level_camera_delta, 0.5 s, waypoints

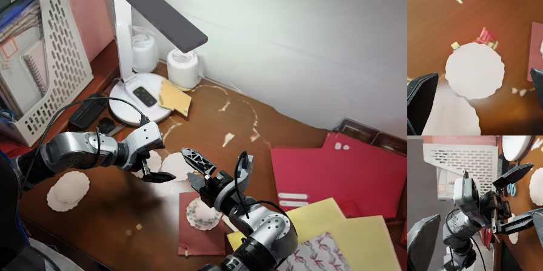R -28 620 370, -69 7 72, 7 100 -3, 82. L -84 708 430, 75 62 22, 30 -2 -95, 81. Camera 759, 0 82 58, 100 0 0

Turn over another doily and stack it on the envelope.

R500500500 L499496508502498500502
